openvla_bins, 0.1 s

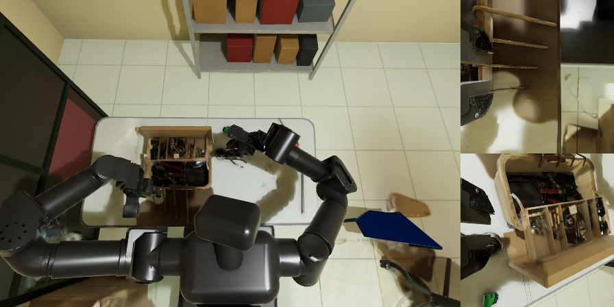R -11 -16 1075, -60 13 79, 22 -92 33, 14. L -341 181 1017, 0 40 92, -100 0 0, 21. Camera 1223, 1 -32 -95

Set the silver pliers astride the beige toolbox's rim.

128 130 139 126 140 127 80 128 128 128 128 128 128 67
